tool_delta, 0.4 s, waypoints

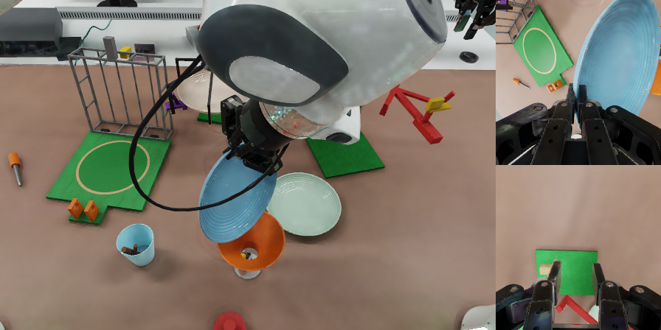R 512 345 714, 0 100 0, 28 -1 -96, 30. L -15 385 354, -40 84 35, 59 54 -60, 3. Camera 728, 2 76 65, 100 -3 0

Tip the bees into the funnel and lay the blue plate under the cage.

R500500500500500500499 L486436530468503497497
